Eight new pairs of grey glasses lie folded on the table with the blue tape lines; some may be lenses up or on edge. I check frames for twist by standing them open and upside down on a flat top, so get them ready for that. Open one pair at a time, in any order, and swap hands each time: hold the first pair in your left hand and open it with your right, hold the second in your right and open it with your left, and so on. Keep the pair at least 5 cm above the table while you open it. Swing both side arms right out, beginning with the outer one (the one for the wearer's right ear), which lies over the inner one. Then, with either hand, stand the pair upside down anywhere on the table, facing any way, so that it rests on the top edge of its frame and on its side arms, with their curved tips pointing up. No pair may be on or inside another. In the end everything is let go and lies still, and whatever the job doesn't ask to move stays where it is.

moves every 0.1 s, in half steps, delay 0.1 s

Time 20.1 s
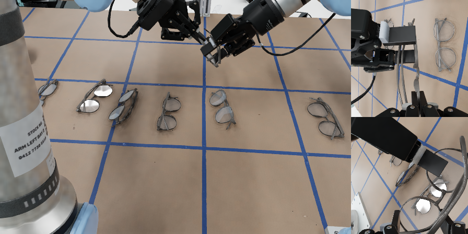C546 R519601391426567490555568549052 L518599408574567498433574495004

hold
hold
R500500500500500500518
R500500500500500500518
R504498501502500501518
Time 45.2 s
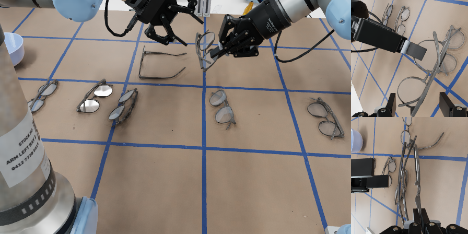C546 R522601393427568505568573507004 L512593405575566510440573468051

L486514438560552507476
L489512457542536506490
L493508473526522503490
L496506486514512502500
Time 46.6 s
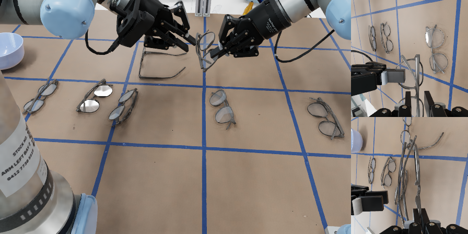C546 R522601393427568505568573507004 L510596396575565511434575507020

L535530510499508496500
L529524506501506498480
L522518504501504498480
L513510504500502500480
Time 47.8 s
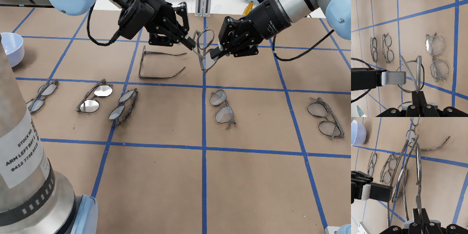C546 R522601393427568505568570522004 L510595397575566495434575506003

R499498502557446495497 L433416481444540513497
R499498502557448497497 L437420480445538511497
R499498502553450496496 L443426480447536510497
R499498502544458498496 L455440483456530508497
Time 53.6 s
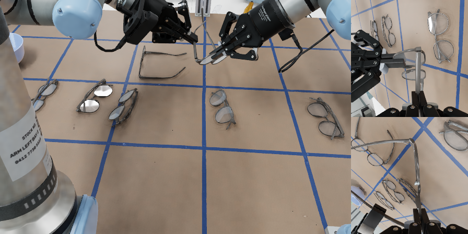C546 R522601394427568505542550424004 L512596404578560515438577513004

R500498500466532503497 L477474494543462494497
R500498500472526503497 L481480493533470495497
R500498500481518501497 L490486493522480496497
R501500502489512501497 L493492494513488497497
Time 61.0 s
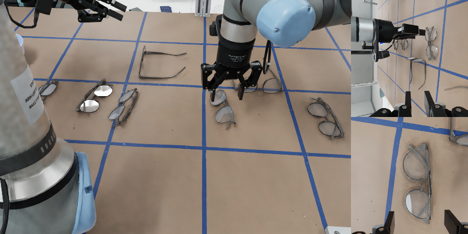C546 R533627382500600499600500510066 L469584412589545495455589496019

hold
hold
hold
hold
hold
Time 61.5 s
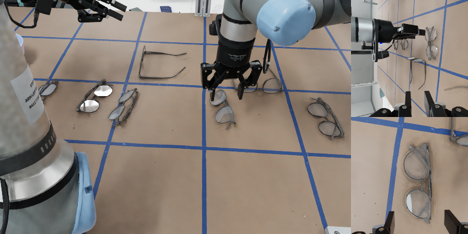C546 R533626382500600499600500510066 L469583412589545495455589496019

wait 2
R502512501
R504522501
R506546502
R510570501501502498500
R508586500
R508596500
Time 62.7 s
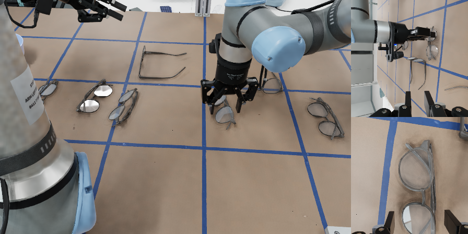C546 R534640383500600500600500509066 L469583412589545495455589496019

R503522497
R501512496
R501508496
R501506496
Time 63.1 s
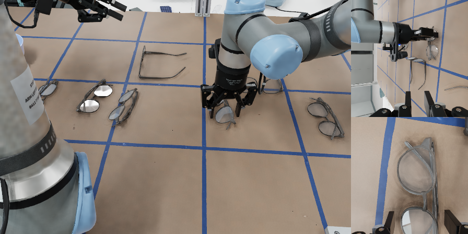C546 R534643383500600500600500509066 L469583412589545495455589496019

R501506496
R501504498
R501504498
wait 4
R501500498500500500460
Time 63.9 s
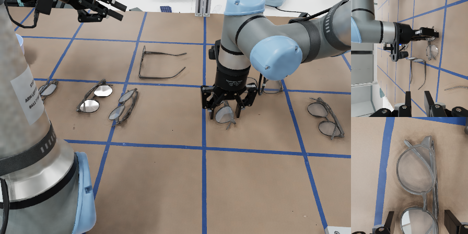C546 R534644383500600500600500509066 L469583412589545495455589496019

R500500500500502500460
R500500500500500500460
hold
R500500500500500500460
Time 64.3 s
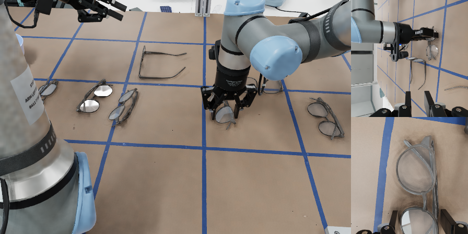C546 R534644383500600500600500509053 L469583412589545495455589496019

R500500500500500500460
R500480500500500500460
R500458500500500500460
R495414503500502508490 L511502499
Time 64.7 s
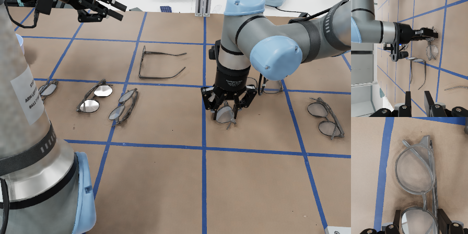C546 R534643383500600500600500509049 L469583412589545495455589496019

R490376507501504517460 L523504498
R472348519503510547460 L559512496
R458334530507514572460 L591520494
R441340540506520604490 L629526493
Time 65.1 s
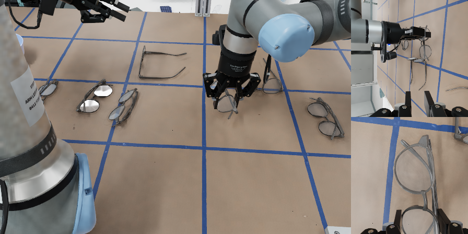C546 R533631383493600500600507507048 L472584412589545495455589496019

R429352546506524626490 L657532490
R425366552503524636490 L667532489
R427374554500524639490 L669534489
R441394548500518616490 L642530490
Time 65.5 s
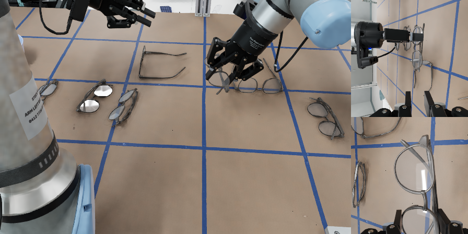C546 R524614388447585504585553498048 L489588411589545495454589497019

R456414539498514595490 L615524491
R474440526499510564490 L577516493
R485462515499506539490 L547510495
R493480509500504521490 L526506497
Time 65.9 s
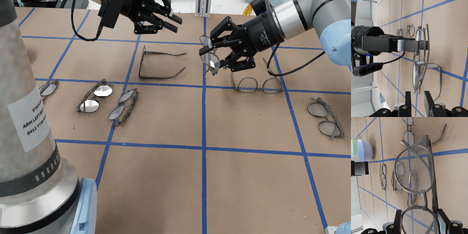C546 R518604393418556508556583492048 L503590410589545495455589497019

R497490503501502511490 L513504497
R499494502 L504504499
L500502500
hold
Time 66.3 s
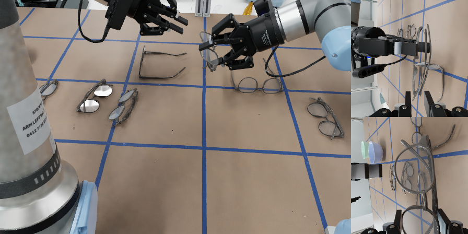C546 R517602394414551509550586492048 L506591410589545495455589496019

L496500501
L494500500
L494500500
L494500500
L494498500
L494498500
L494498500
L502500499503500503500
L511504497505500505500
L531510494508498508500
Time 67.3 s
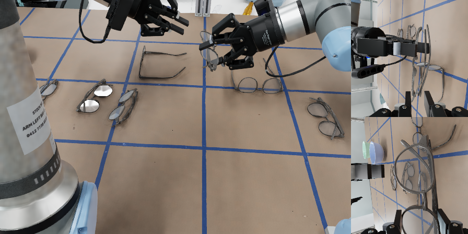C546 R517602394414550509549587492048 L507591410589545495455589496019

L548516493510498509500
L560522492510498509500
L566528494509498507500
L557530495505500504500
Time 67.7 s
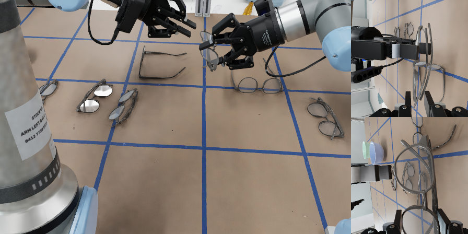C546 R517602394414550509549587492048 L512593409588548497452588499019

L549528497
L532520498501500502480
L519514499499500502480
L508508500499500502480
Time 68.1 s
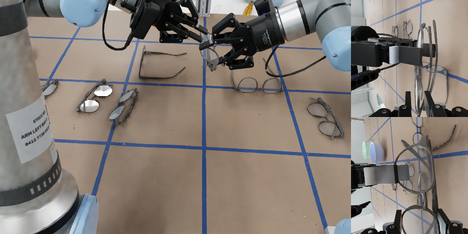C546 R517602394414550509550587492048 L519596408587549498451587501019

L502504501
L499502502500500500490
hold
hold
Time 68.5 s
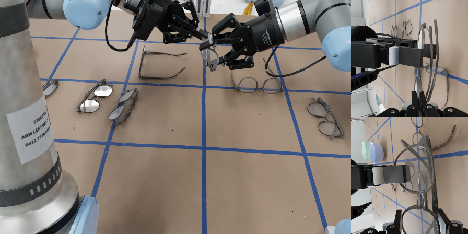C546 R517602394414550509550586492047 L520597408587550498450587501004

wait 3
L498500501
L498500501
L496500501
L496500501
L496500501
R498500499500500500517 L496500501
R498500499500500500517 L496500501
R502498499500500500517 L496500501
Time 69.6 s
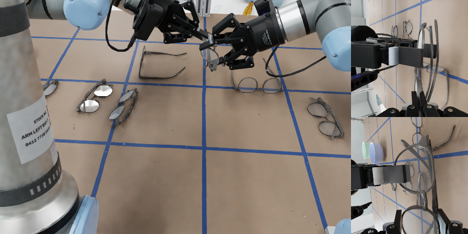C546 R517602394414550509550586492047 L520597408587549498451587501004

R504496499500500500517 L498500501
R528482497500500500517
R549472495 L497500503
R572458493
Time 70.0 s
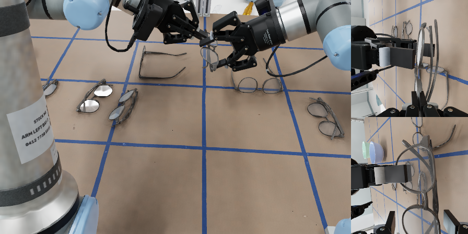C546 R518601394414550509550586492064 L520597408587549498451587500004

R590448492
R587450493501498498500 L498500501512506501496
R580452497 L499500498522512502496
R560464507499496496460 L498500493543524504496
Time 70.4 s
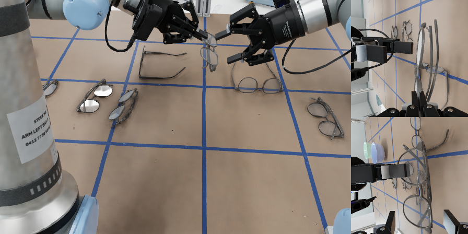C546 R528596393414550509550586492064 L520597408587550498451587502004

R543474516498494491460 L497500489559534504496
R530480527495490488460 L497500482581548506496
R524484534496488486490 L498500479598560507496
R520486541494486484465 L499500475614572507496
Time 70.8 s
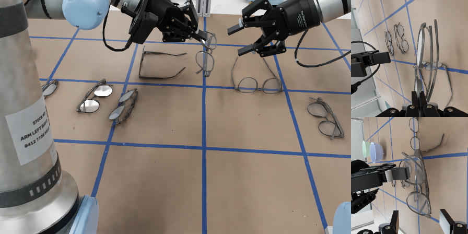C546 R533592394415553507552585493048 L519597407586551498451583528004

R517488542492486483480 L497500472626582509496
R517488544493484481495 L496500470637592509496
R516488546493484481500 L497500468645598510496
R517490544492484483500 L495502465649606511496
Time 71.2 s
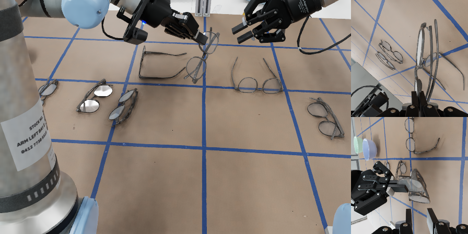C546 R536590399419559500559581493021 L519597404583555498466554578004

R515490542494484484500 L495502465651610509496
R514492537494486486500 L496502463651614509496
R512492532495488488500 L496502463651616509496
R508496523496492491500 L495502465647616510496
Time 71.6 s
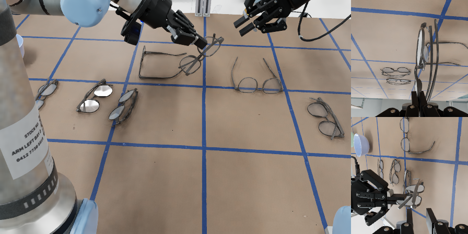C546 R538589404423564494564577495020 L518598400580560497505498600004

R502500515497494495500 L497502466643616509496
R490512507 L497502468631610508496
R479520502 L498500470620604509496
R467530499 L497500474602590508496
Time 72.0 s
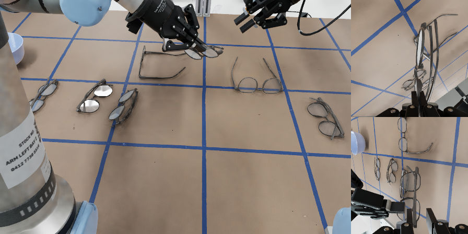C546 R538589406425566491566575496020 L518598396576565497547447571004

R461538497 L498500479586576505496
R462538495 L498500485561556505496
R464536494 L499500489543540504496
R474526495 L500500494527524501496
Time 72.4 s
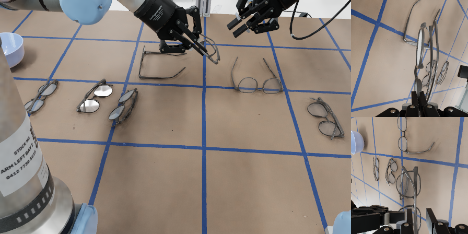C546 R534592406425566490567575496020 L517598394574568497565430528004

R484518498 L501500496516514500496
R490510497 L501498498508508500496
R496506499 L501498498504504501496
R498504499
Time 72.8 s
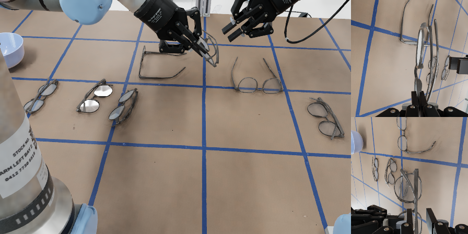C546 R531595406425566490567575496020 L517598393573568497568428517004

R498504499
R498504499
hold
hold
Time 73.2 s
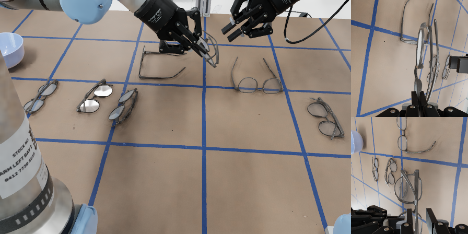C546 R531595406425566490567575496020 L517598393573569497568429517004

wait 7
R489506501
R477514500499502502500
R465524498
R457530498
R465526498501500502480
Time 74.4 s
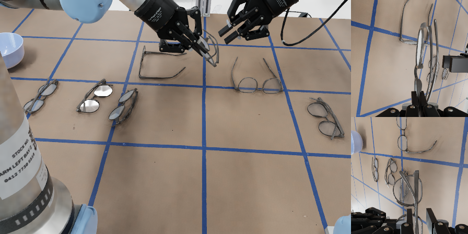C546 R529597406425566490566575496020 L517598393573569497568429516004

R475518499501500502480
R485510500499500502480
R492506500
R500498500504504499488 L500502500496496499496
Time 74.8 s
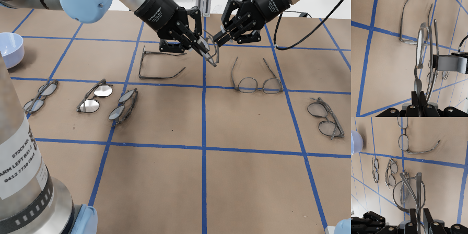C546 R525599406425565491565575496008 L517598393573569497568429516004

R504492499509506498500 L500502500492492500496
R513480499519514497500 L500502500479480500496
R520470502531522494500 L500500500471472500496
R529458500541528493498 L500500500458460501496
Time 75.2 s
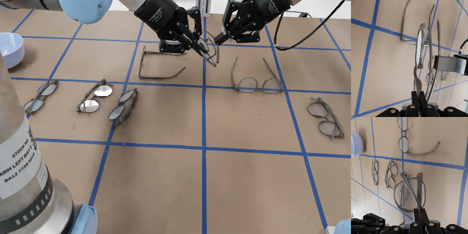C546 R526599406425566495566575497003 L517598393573568497567429521004

R534452499548534493498 L500500500449454502496
R536448498554538492498 L502500501445448503496
R537446494558540493498 L502500501441444502496
R535448493555538495498 L500500500443446503496
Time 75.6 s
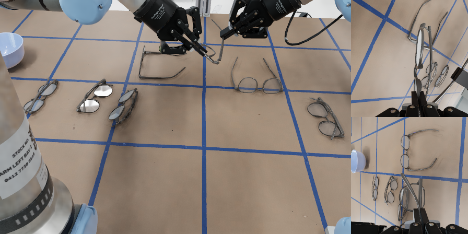C546 R529594406428567517568573502003 L517598393573568497562436546004

R532452490553536496498 L501498502446450501496
R524462490544530498498 L502498501456458502496
R519470491536524498498 L501498502465466500496
R510480493523516498498 L501498502477478502496
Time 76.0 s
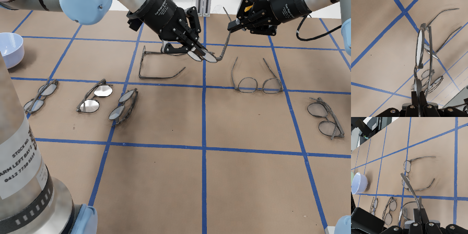C546 R533588405434562542570571507003 L517598393573568497550450571004

R506488493515510500498 L499498502485486500496
R504492495506506500518 L499500502494494500496
R501496496504502501518
R507490490500500500518 L499500502504504499496
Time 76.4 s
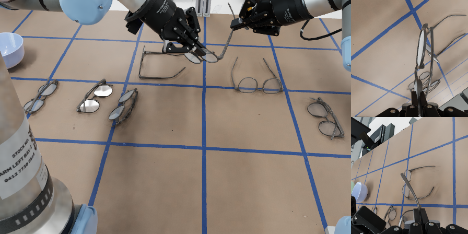C546 R534587405436559550571570509003 L517598393573568497545456578004

R514486481498500501518 L499500502511510499496
R533482464494498500511 L499500502525522499496
R551482450489498501500 L499500502538534498496
R564494443485494502500 L499500502552548498496
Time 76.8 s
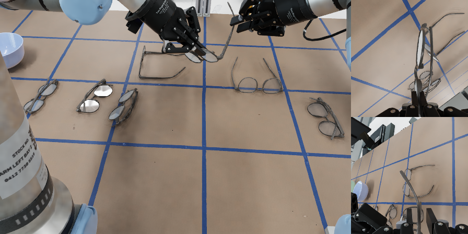C546 R536586402436559549571570508021 L517598393573568497547453574004

R571506441482494503500 L500500500563558499496
R554522457478490504500 L500500500573568498496
R535536472473488507500 L500500500580574497496
R497538497473486507500 L500500500582578498496
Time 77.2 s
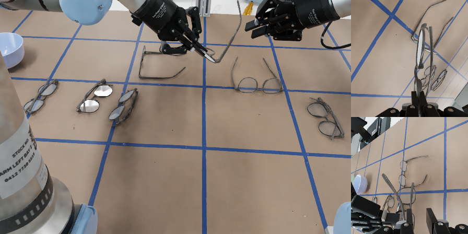C546 R543586396434562543570571505021 L517598393573568497561437548004

R465536519474486509500 L500500500582578496496
R438532528481490507500 L500498500576572496496
R417528529490496507500 L502498501571566497496
R419524521496500505500 L501498502557554497496
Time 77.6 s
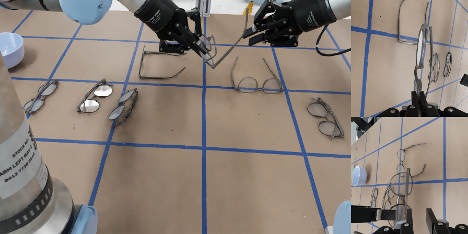C546 R541591397430563533567574501021 L517598393573568497568427504004

R428520513503506503500 L501498502546542498496
R448514506504506501500 L499498502530528498496
R468508503 L500498500519516499496
R484506500 L500498500510508501496
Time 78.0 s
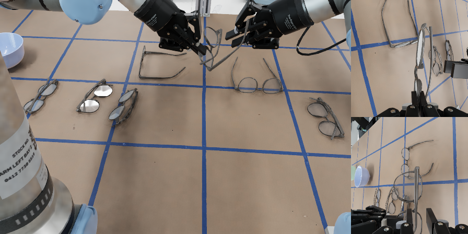C546 R532593399429562533566575500021 L517598393573568497566429476004

R492502500 L500498500504504501496
hold
hold
hold
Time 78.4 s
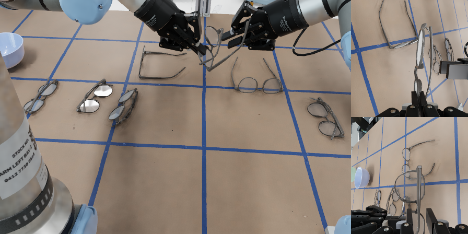C546 R530594399430562534566575500021 L517598393573568497565429473004

hold
hold
hold
hold
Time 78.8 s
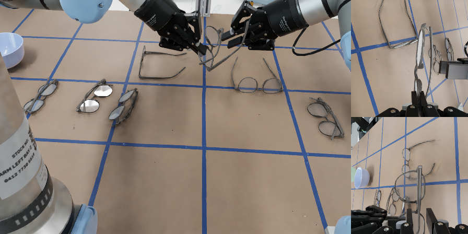C546 R530594399430562535566575500021 L517598393573569497565430472004

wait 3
R490510506499502502500
R483518510499504504500
R475524514496504505500
R471528515496504505500
R476522512497502503480
R483514510499502502480
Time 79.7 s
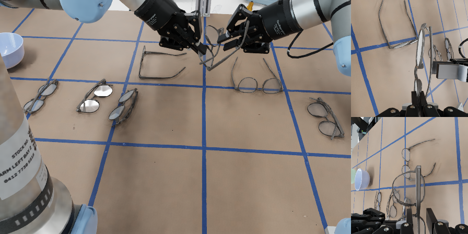C546 R528597400429561535565576498021 L517598393573569497565430472004

R490508506500500500480
R495504505
R502496501496496501488 L500502500504504499496
R507490498491494502500 L500502500507506498496
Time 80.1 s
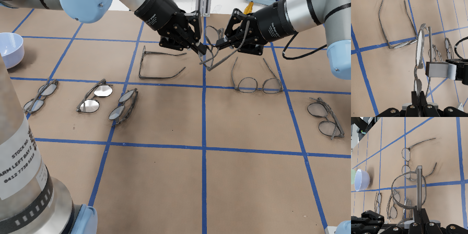C546 R526598401429561535564576497003 L517598393573569497565430472004

R519478491481484503500 L500502500517514499496
R529464485472476505500 L500500500523522498496
R539452480461468506497 L499500502534530499496
R547440474450460507497 L499500502540538499496
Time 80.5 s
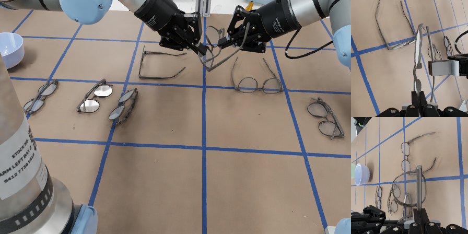C546 R528596400427563526564577496003 L517598393573568497563431465004

R554434470444454507497 L500500500546542498496
R558428464440450508497 L500500500551546498496
R560428463435446509497 L500500500551548498496
R559428460433444510497 L500500500551548498496
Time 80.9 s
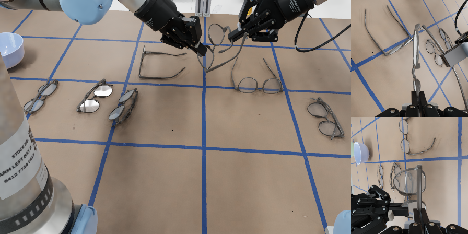C546 R533591397423564501564577490003 L517598393573568497555439443004

R556432464435444511497 L500498500548546499496
R550436464439448512497 L500498500544542498495
R539448472449456511497 L502498501535534500495
R529460477460466508497 L501498502527526499496
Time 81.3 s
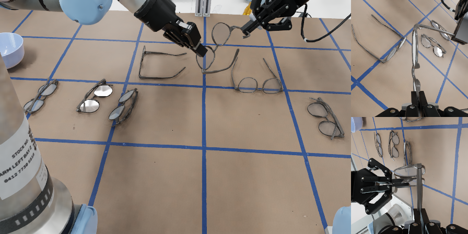C546 R539584393425558468564575485003 L517599393573568497542452423004

R518474486476478506497 L501498502519516499496
R510484493486488504497 L500498500511510499496
R505490495493494502517 L500498500506506500496
R502494499496496501517
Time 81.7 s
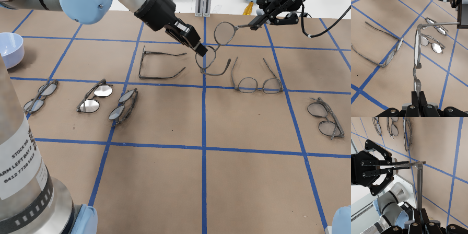C546 R542580391427551453564575482003 L517598393573568497535459416004

R509490505498498499517
R518486511500498500517
R533476522500500500511
R545468531
